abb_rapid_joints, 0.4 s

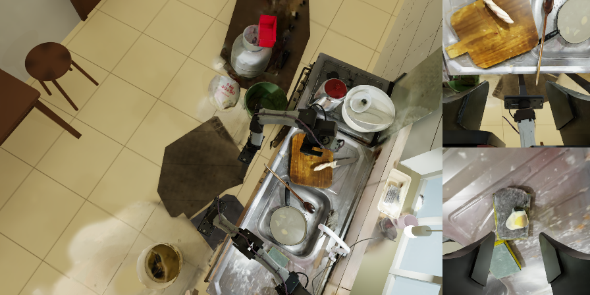R joints -12 132 112 -46 9 18, 499 -351 90, 35 -23 -91, -52 -85 2, 67. L joints 11 85 111 -88 5 9, 270 271 355, 48 0 -88, 1 -100 0, 87. Camera 111 -330 1638, -16 28 -95, 87 49 0
T_ROB_R: MoveAbsJ [-11.8,132.2,111.7,-46.3,9.0,17.6], vmax, fine, tool0;
T_ROB_R: g_MoveTo 67.5;
T_ROB_L: MoveAbsJ [10.7,84.7,111.0,-88.0,5.0,8.9], vmax, fine, tool0;
T_ROB_L: g_MoveTo 87.0;

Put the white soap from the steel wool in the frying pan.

T_ROB_R: MoveAbsJ [-11.8,134.0,106.2,-38.7,9.1,17.0], vmax, fine, tool0;
T_ROB_R: g_MoveTo 68.0;
